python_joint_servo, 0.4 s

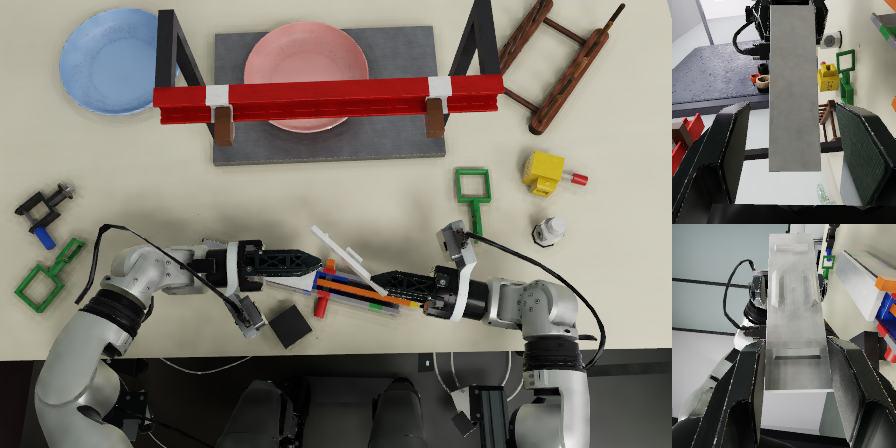R joints -37 -41 12 30 78 78 57, 274 -71 113, 18 98 4, 12 2 -99, 34. L joints -59 49 -59 29 61 -56 45, 294 12 120, 8 -100 -1, 12 2 -99, 48. Camera 136 -21 830, 28 1 -96, 2 -100 0
right.servo_j([-0.651, -0.713, 0.207, 0.530, 1.359, 1.370, 0.998])
right.gripper.move(0.034)
left.servo_j([-1.036, 0.853, -1.024, 0.513, 1.061, -0.977, 0.779])
left.gripper.move(0.048)

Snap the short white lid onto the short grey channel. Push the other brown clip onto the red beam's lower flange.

right.servo_j([-0.652, -0.714, 0.207, 0.533, 1.359, 1.370, 1.002])
right.gripper.move(0.000)
left.gripper.move(0.051)
